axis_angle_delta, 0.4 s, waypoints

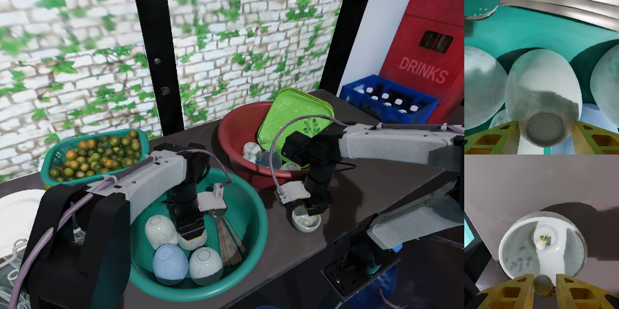R 169 -265 83, -1 0 -100, 96 -29 -1, 15. L 276 45 78, 1 2 -100, -100 9 -1, 37. Camera -87 117 651, 65 -36 -67, -48 -88 0

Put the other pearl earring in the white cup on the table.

right position: 0.0 0.1 0.0; rotation: 0.89 -0.28 -0.36 0.4; gripper: 1.1
left position: -0.6 -0.4 -0.7; rotation: -0.53 0.83 -0.19 1.1; gripper: 0.0
